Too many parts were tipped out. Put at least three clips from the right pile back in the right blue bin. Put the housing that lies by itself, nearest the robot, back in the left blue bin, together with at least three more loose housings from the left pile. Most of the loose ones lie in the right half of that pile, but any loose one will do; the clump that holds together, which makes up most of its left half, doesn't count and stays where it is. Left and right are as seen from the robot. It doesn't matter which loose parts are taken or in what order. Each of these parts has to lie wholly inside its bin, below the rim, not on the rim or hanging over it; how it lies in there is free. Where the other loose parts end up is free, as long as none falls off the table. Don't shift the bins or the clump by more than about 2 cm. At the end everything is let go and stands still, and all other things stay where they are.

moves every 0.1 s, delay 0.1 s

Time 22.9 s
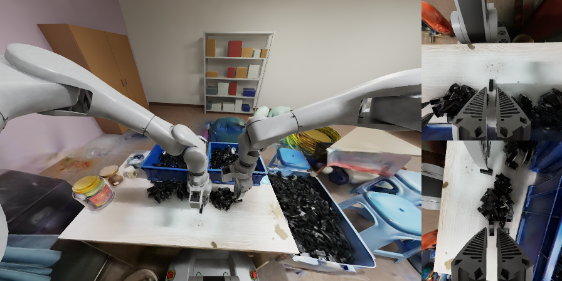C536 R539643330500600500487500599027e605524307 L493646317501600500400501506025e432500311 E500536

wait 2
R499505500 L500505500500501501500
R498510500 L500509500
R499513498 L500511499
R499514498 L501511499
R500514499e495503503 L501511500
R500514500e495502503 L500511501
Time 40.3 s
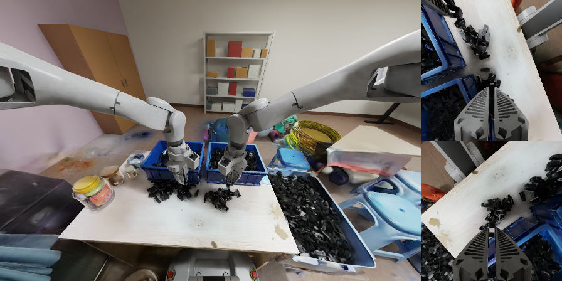C536 R530627338500600500424500565018e601507308 L472628337500600500455500411013e415492299 E500536

R499497499
R499498499
R498498499
R498499500
R499499501
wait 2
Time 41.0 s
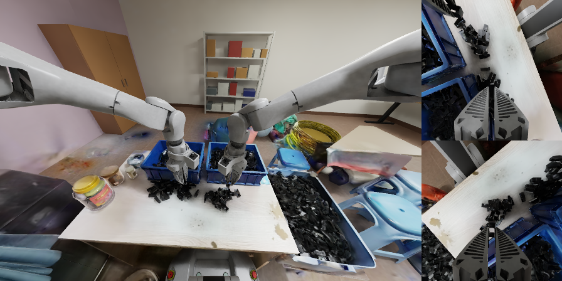C536 R530627338500600500424500565018e601507307 L471628337500600500454500411013e414491299 E500536

R497489509501500501490 L492490508501504499490
R495478517502499501490 L483480517501507499490
R496470527502498501490 L481470530502508499490
R496467533502497501490 L481466536502509499490
R498477528502498500490 L489475529502507499490
R500488519 L497487520501504500490
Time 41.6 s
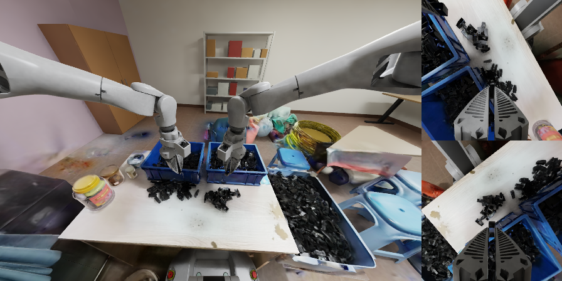C536 R528615348499600502422498562018e600503307 L463617347501600501443502418013e411487294 E500536

R501494515501499500490 L502493515501503500490e512490504
R501494515e495491500 L502494514501503500490e513489504
R502495514501498500490e494489500 L504491515501503499490
R501498515 L504496515501504499490
R501502516502498500490 L503501514501505499490
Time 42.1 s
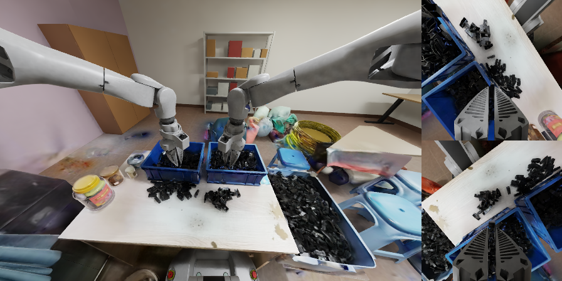C536 R528611355498600504421496561018e598501308 L463613354501600503438503422013e415484295 E500536

R503506513 L502504512500506500490
R503509513501498500490 L503507512500506500490e513498508
R503512513501498500490 L502509511501506500490e514498508
R503512512e495500503 L504506512501505499490
R503513511501498500490e495500503 L504507512501505499490
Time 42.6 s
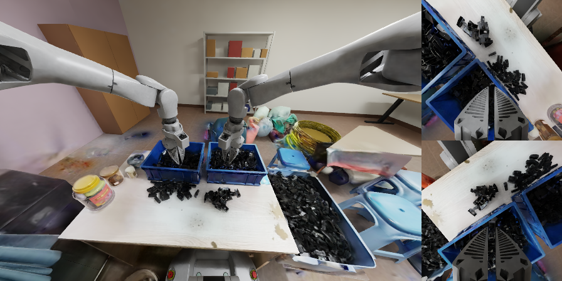C536 R528613362498600505419495559018e596502309 L463615360501600504430504429013e419485299 E500536

R501512511502498501490 L503512512501506499490
R502511509 L504511509501505499490
R503513506501499499490 L503512507501504499490
R503514507501498499490 L503513507501505499490e509505508
R503513505 L503512506500504499490e509504507
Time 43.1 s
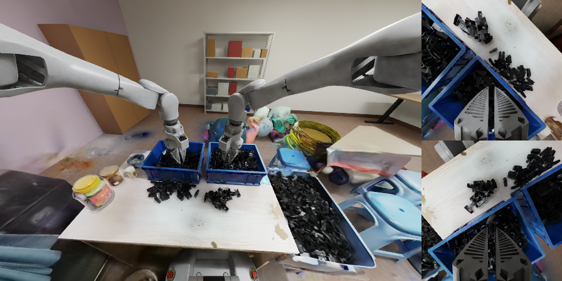C536 R528617366496600507418493557018e595504310 L463620364502600505424505435013e421488301 E500536

R503513504501499500490 L503511506500503500490
R502515504 L503514505501504499490
R503514503501499500490 L503513504501504499490
R503514503 L502514503500503499490
R503515503501498500490 L502516504500503500490
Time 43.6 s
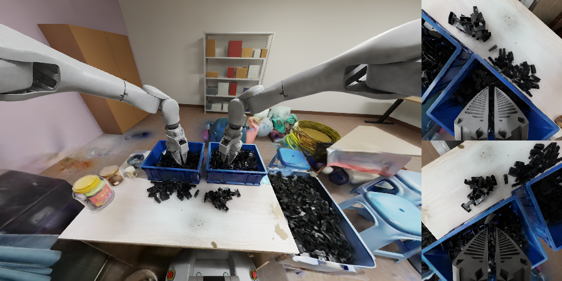C536 R528621367495600509417491555018e594506311 L464625366503600506420506440013e424490304 E500536

R503513503 L502514503500503500490
R503513503 L502514503500504499490
R503515504501499499490 L502515505501504499490
R503514503 L502514503500503499490
R503513502501499500490 L502513502500503500490
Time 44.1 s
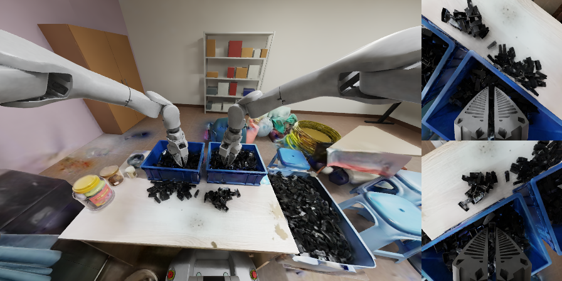C536 R528627369495599510416491553018e594509311 L464632368504600506416507446013e425494306 E500536

R503513504 L502514504500503500490
R504510502500499499524 L502510502500502499524
R503506501500499499524 L502505501500501499524
R503505500500499499521 L502502501500500499520
R504504500 L502502501
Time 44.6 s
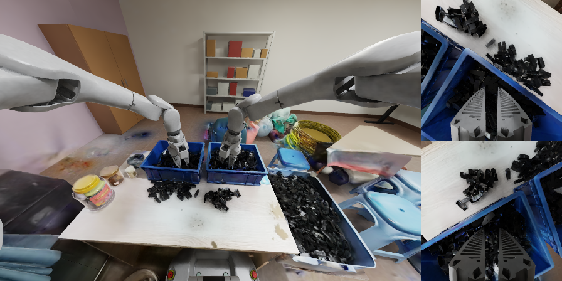C536 R528629370495599510416490553038e593510312 L464635369504600506414507449033e426497308 E500536

R503504500 L502502501
R504504500 L502501501
R502503500
R501494497 L501490498
R500486495 L501480495
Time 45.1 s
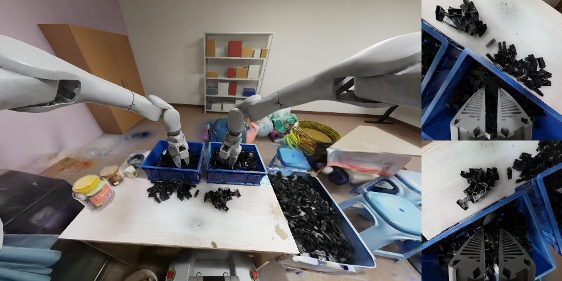C536 R528630369495599510415491552039e594509311 L464635369505600506414507449034e425495306 E500536

R500473489 L500465488
R499465484 L498456483
R497462472 L496457472e471474471
R495463462 L495462463e467476466
R497476475e514487488 L497477476
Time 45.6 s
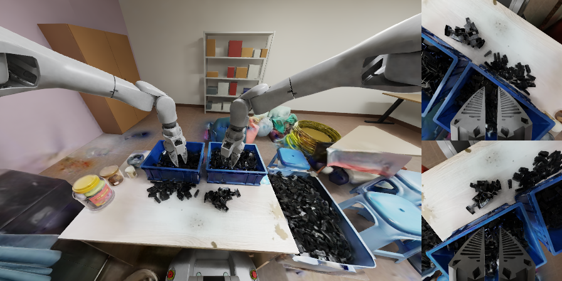C536 R528618359496599510415491552039e598502308 L464619358505600506414507449034e419487299 E500536

R499488494e508499495 L498489494
R500497502 L498497501
L497499500
L497500500
L498500500
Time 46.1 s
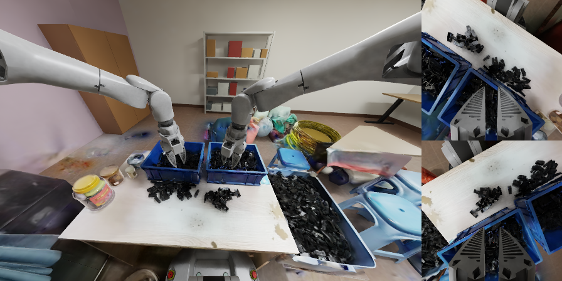C536 R528613355495599510415491552039e601499305 L464615355505600507414508449034e414484294 E500536

hold
hold
hold
hold
R500504495500495500488 L503502498500502501492
R499508490500490499488 L506503496500504501492
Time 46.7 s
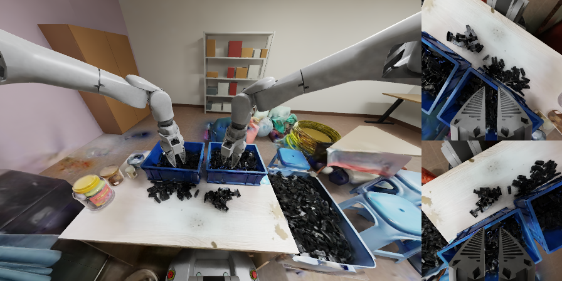C536 R528613355495599511414490550034e601499305 L464615354505600506414507449031e414484294 E500536

R499510486499488499493 L507504495500506500495
R499510486499488499500 L508505495500506500500
R499511486499488500500 L510505494500506500500
R499511486499488500500 L510505494500506500500
R500508490499492499500 L508504496500505500500
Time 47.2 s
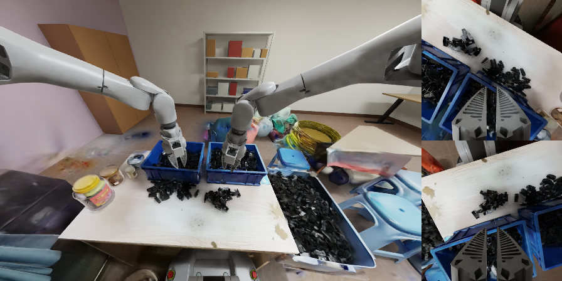C536 R527617349495599510406492533026e602499305 L466616352504600506410506456025e416483295 E500536

R500508490499491499500 L508504496499505500500
R500510488499489499500 L510504495499506500500
R499511485498488499500 L510505495500506500500
R499508489498492500500 L507504497500504499500
R500508489499491500500e502507501 L508504496500504499500
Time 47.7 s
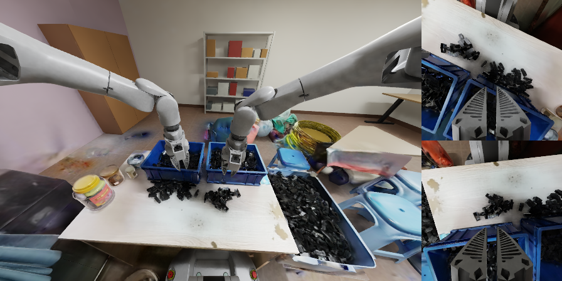C536 R527620344495600508402494517026e602500305 L469618349503600505407505463025e418483297 E500536

R500509488499489499500 L509504496500505500500e507498504
R498510485498488499500 L510505494500506500500e508498505
R498507490499492500500 L507503496500505500500
R498507490499492500500 L507503497500505500500
R499509487499489499500 L508504496500505500500
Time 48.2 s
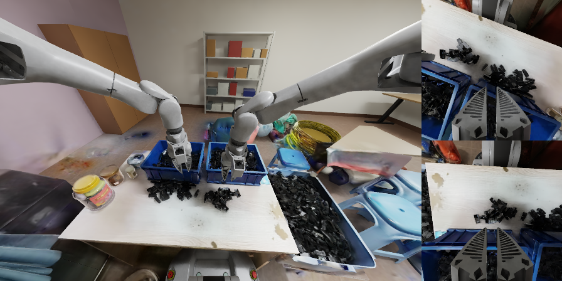C536 R527623340495600507400495500026e602502306 L471619347503600505405504470025e420483298 E500536

R500510485499487499500 L510504495499506500500
R500508488498492499500 L508504495499505499500
R500508488498492499500 L507504496500505499500
R500509487499489499500 L508505495500505500500
R500510485499488499500 L510505493499506500500
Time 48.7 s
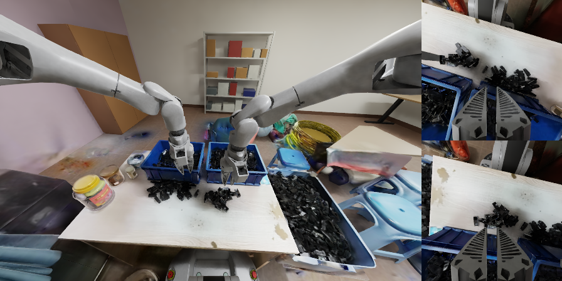C536 R526627335496600505402497483026e600503307 L474621345503600504403504477025e421483299 E500536

R501508488498492499500 L508504496499505500500
R501509488498492499500 L507504496500504500500
R500510487499489499500 L509504496500505500500
R500511484498487499500 L511505495500506499500
R501508487498492499500e500507503 L508504496500505499500
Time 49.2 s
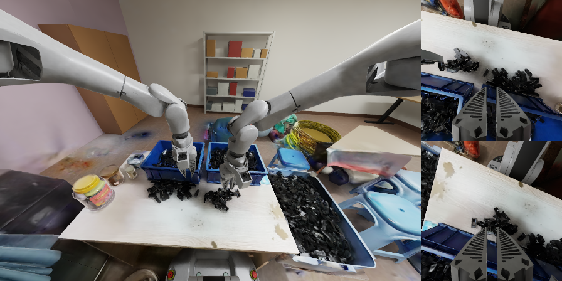C536 R526630330496600504406498465026e599504308 L477622343502600504401503484025e424483300 E500536

R501508489499492499500e500508503 L507504495499504500500
R499508488499489499500 L508505495499505500500
R499509484498488499500 L508507495499506500500
R498506488498492500500 L507505497500505499500
R499507488499491500500 L507505497500504499500
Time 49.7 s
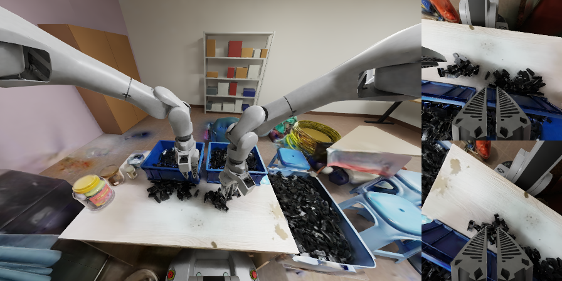C536 R526634325498600502413499450026e597507309 L479624341502600503400502492025e426484302 E500536

R499508487499489499500 L507506496500505500500
R498509484498487499500 L508507495499506500500
R498506489499491499500 L507505495499505500500
R499507490499492499500 L506508496499506500500
R499510490499490499500 L508511496500508500500
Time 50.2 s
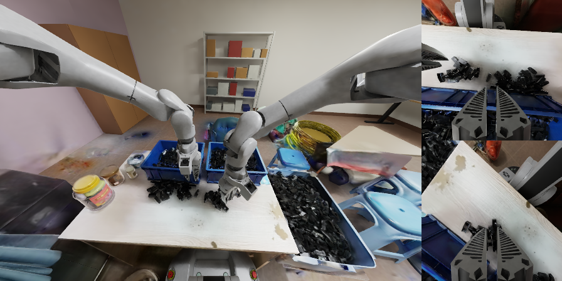C536 R526638320499600502424500436026e595508311 L482627339501600503400501501025e428486304 E500536

R499509490498491500500 L508510496499507500500
R500506493498495500500 L507511496499507500500
R500504497 L505514497499507500500e502512507
R500503497 L505516496499508499500e502514508
R500503497 L504516495499507500500
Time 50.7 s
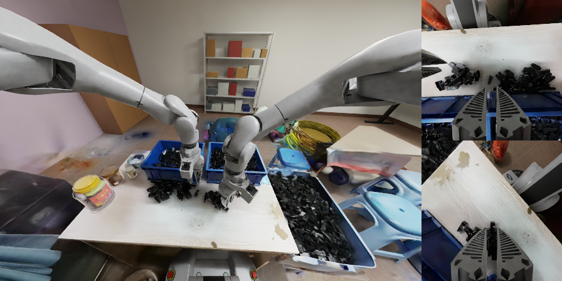C536 R526640318499600500429500430026e594510312 L484631339501600502401501512025e431488306 E500536

R500503498500499500500 L503514496499506500500
R500503499 L502513498499505500500
R500503498 L501513499499505500500
R500503498 L501512498499505500500
R501503499499499499500 L501511498499504500500
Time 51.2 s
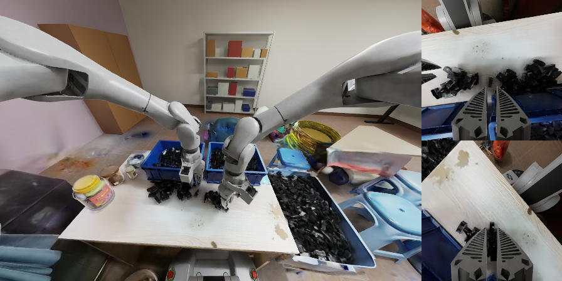C536 R525641317499600501430500429026e593510312 L484638338501600502402500522025e433492308 E500536

R502503499 L501510498499503500500
R501502499 L501508498
R501502498 L501507498499503500500
R501502498 L501507498499503500500
R501502498 L501507498499503500500
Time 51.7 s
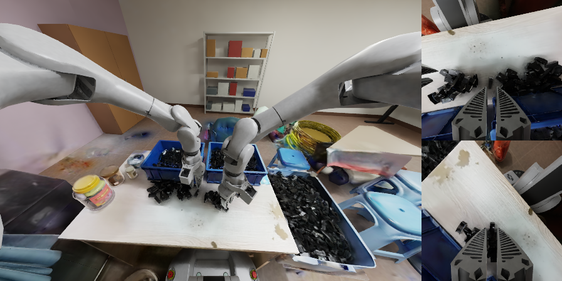C536 R525642317499600500430500428026e592511312 L484641338500600501403500526025e435494310 E500536

R501502499500499500500 L501507499
R501502499 L501506499500502499500
R501502498 L501506498500503499500
L501506497
L501505497
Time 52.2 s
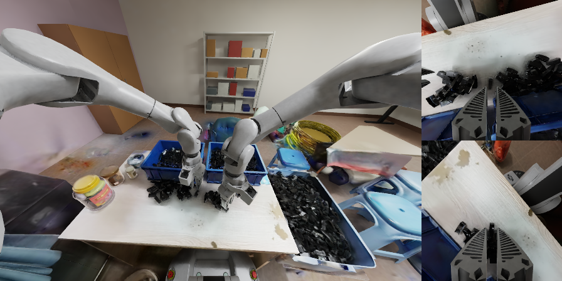C536 R526642317500600500431500428026e593511312 L484642338500600502404500529025e435495310 E500536

L500505498499502500500
L500505499
R500501501 L501505498
L501505498499502500500
R500501500 L501505499
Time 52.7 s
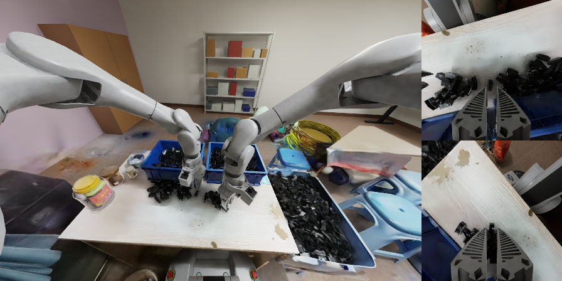C536 R526642317499600500431500428026e593511312 L484644338500600501405500531025e436497311 E500536

L500505499
R500501501 L501505498499502500500
L501504498
R500501500 L501504498
R500501500500499500500 L501504499
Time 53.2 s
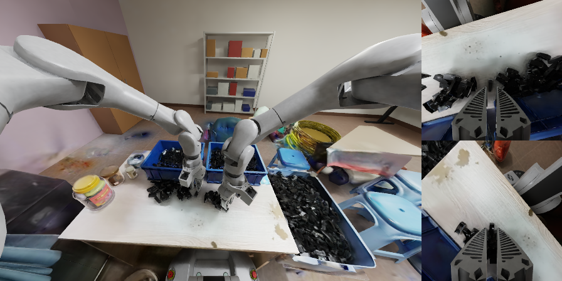C536 R526643317499600500431500428027e593511312 L484645338500600501405499532025e437497311 E500536

L501503499
L501502499
L501502499
L501502499
hold
hold
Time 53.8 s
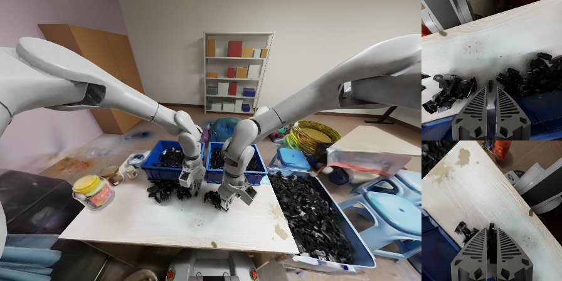C536 R526643317499600501431500427027e592512312 L484646338500600501405500533025e437498312 E500536

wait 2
R500506500 L502505500500501500500
R500510500 L503509500
R500513500499500500500 L503511499500501499500
R499513501 L503511500
R500514500 L501511501
R500514500 L500512501
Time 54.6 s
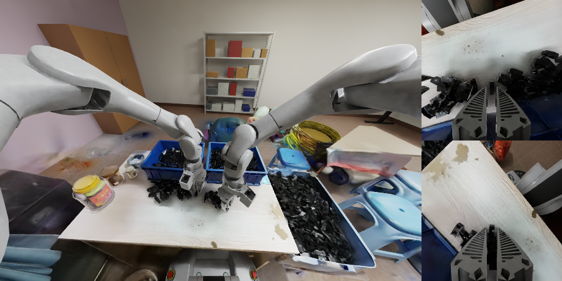C536 R526648317500600500432500427027e592515313 L485650337501600500406500535025e438501313 E500536

R499513501 L500512501
R498513501 L500512500
R497510502 L500510501
R497507503 L500507501
R497504503500500500473 L500504501500500500474
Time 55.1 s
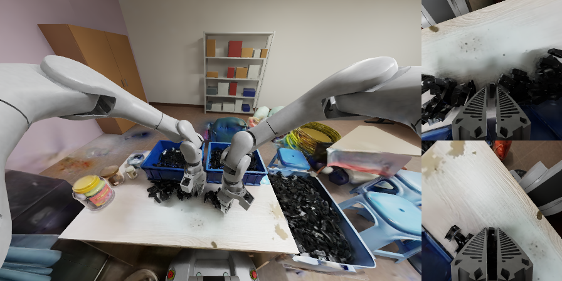C536 R525654317500600499432499427027e590519314 L485655337501600500406500535025e439504314 E500536

R498502502500500500473 L500502501500500500474
R499500501500500500485 L499501501500499500488
R499500501500501500485 L499501500500499500488
R499500501500501500485 L499501500500499500488
R499490501 L499491500
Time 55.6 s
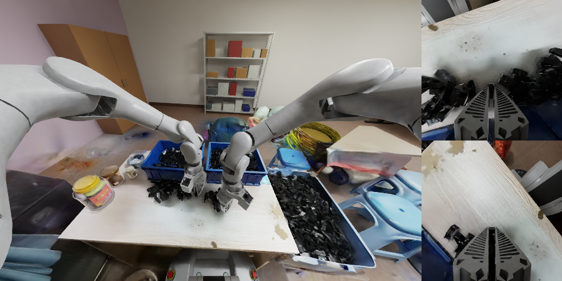C536 R525654317500600499432500427015e590518314 L485655337501600500406501534013e438503313 E500536

R499480501 L499480500
R505465510 L491466501
R512456518 L484457502
R520456528 L472456503
R526460534e525482486 L463460503
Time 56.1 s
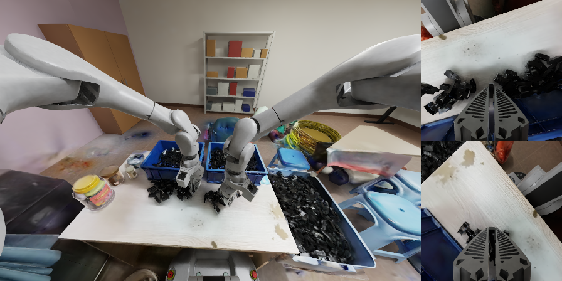C536 R529641320501600498432499427015e593511312 L481643337501600500406501534013e433496310 E500536

R531462541e524487486 L459461503e461481476
R532463539 L460461504e462484474
R518476526 L476476504
R505490512 L491490504
R498497503 L498498501
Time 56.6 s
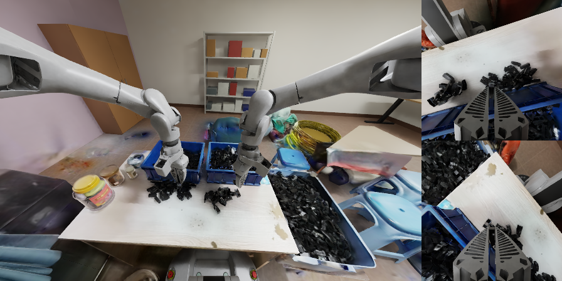C536 R542627334500600499431499427015e602505307 L466628337501600500406501534013e419488300 E500536

R498497503 L498499501
R498497503 L498499501
R498498503
R498499502
R499499501
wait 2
R509491507500501501490 L488491508
R518481513501502501490 L477482517
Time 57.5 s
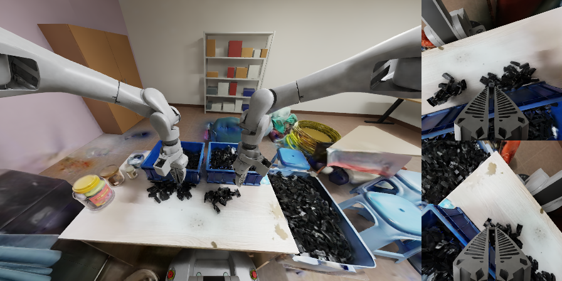C536 R542626335500600499431499427015e602504306 L464627338501600500406500534013e419487300 E500536

R526472522501504501490 L472473527501500499490
R527468526501505501490 L470469531502500498490
R518476523501504501490 L483476526
R508487517 L496487517
R503492513501502500490e493487501 L503492513
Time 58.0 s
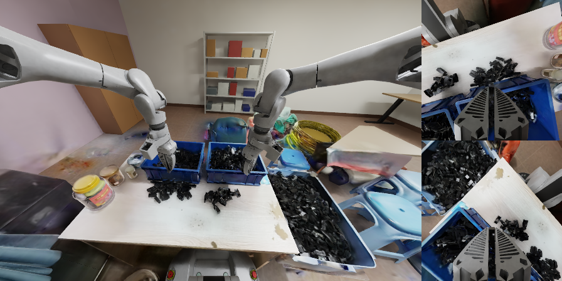C536 R551614345498600501427499431015e607501302 L452616350501600502406500534013e416485297 E500536

R502494512e490485502 L504494512
R501491515 L504495511
R502493514501501500490 L503495510
R502498513500502500490 L503498511501500499490
R501501514500503500490e490494504 L504502512
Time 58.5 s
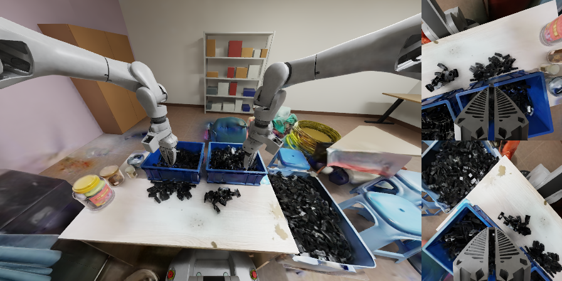C536 R552610352497600502425499433015e604498303 L452613355501600503406500534013e420485299 E500536

R502504514e489493504 L505504512
R502505516501502500490 L504506512
R501507515501503500490 L504508511501500499490
R503511511500503500490 L504508509e509501505
R502512510500503501490 L505509509e510501506
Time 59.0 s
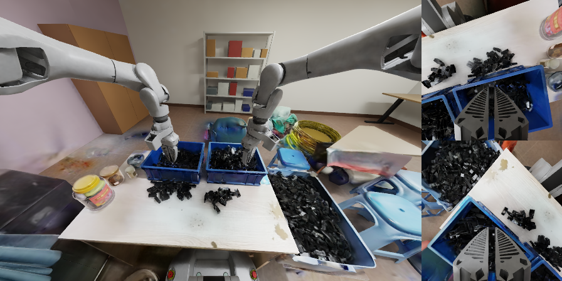C536 R552612358497600503423499436015e600497305 L453615360502600504406500534013e422487301 E500536

R502514510500503500490e494500504 L504507513
R502514509500503500490e492498504 L504509512501499499490
R499511509501502501490 L504512508
R499510507501503501490 L505514508501500498490
R501511504 L505513507
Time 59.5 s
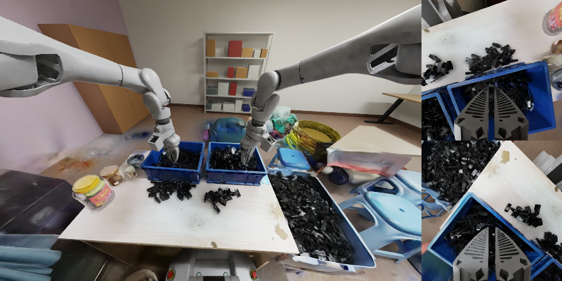C536 R552617363496600505420500440015e598498307 L453619365502600505406500534013e425488304 E500536

R501513503 L504514505e506504505
R501514503499502500490 L504515505e507504505
R502513502500502500490 L504511506
R502514502500503501490 L504512505501500499490
R501515501 L505515505
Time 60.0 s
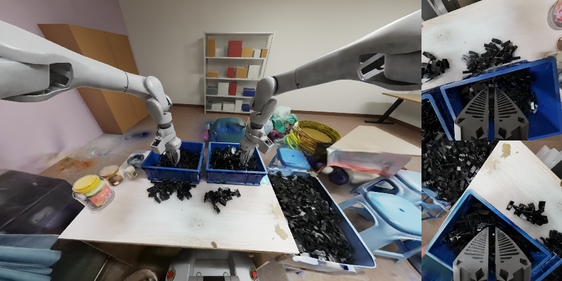C536 R552621366496600505419500442015e597501308 L453625367502600506406500534013e427491306 E500536

R502514501e498504503 L505514504
R502514501500502500490 L505514504501499498490
R500513503500503500490 L505515505
R500512502 L504513503
R501513501500502500490 L504513504
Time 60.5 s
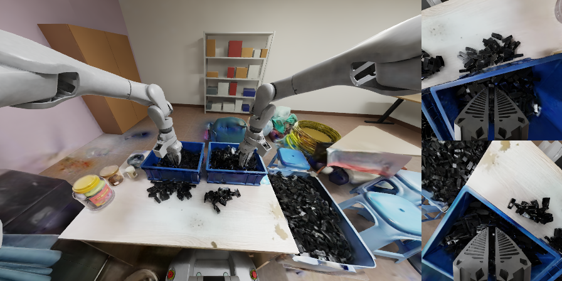C536 R552627367495600506416499445015e597504309 L453632369503600507406500534013e427495307 E500536

R502514501 L505514505
R502511499499502500524 L505510503501500499524
R502506499499502500524 L505504502501500499524
R501504498499501500521 L503501501500500499520
R502504498 L502501502
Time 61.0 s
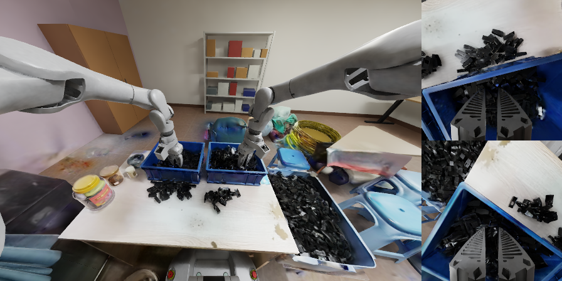C536 R552629368495600506416499447036e596506310 L454635370504600508406501534033e428497309 E500536

R502503498 L503501501
R502503498 L504501500
R501502498 L503501500
R500494495 L502490497
R500486493 L500480495
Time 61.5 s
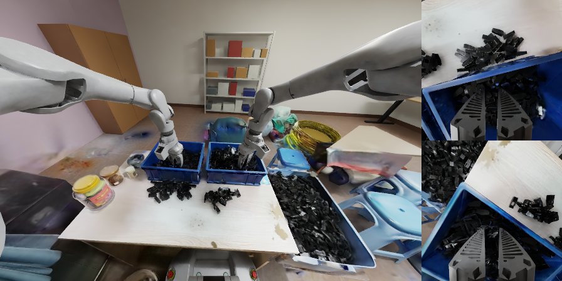C536 R552630368495600506415499447037e596505309 L454635370504600508406501534034e427497308 E500536

R501473490 L499465489
R501466485 L498456484
R500463473 L496457472
R499464463 L495462462
R499476477 L498476476
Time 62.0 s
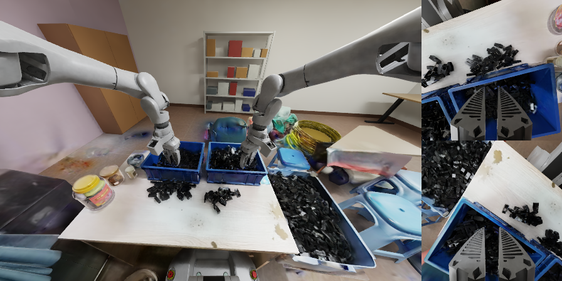C536 R552616354495600504415498447037e601496304 L453618357504600506406501534034e421486300 E500536

R499489496e509496492 L501488496
R500498504e505504499 L500498502
R498499501
hold
R499499502
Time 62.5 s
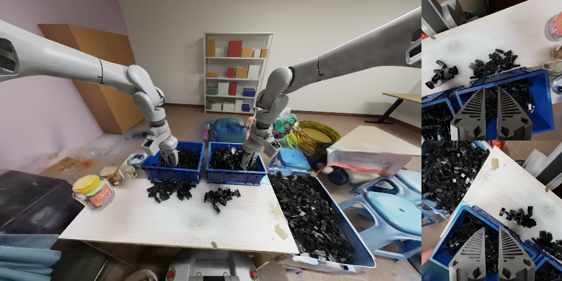C536 R552613353495600505415499447037e604493301 L453615356504600508406501534034e417483296 E500536

R499499502
hold
hold
hold
L501503495500501500519
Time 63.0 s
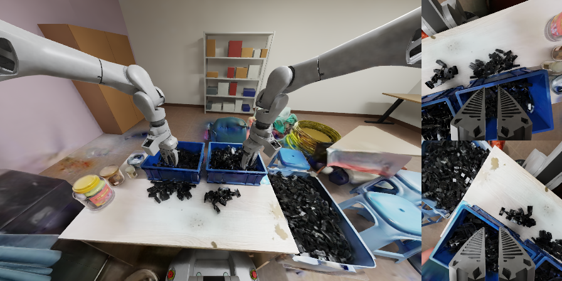C536 R552613353495600506415499447037e604493301 L453615356504600508406501534034e417483296 E500536

L503506491500502500519
L504508489499502501511
L501506493
L503507492
L504508489499501500500
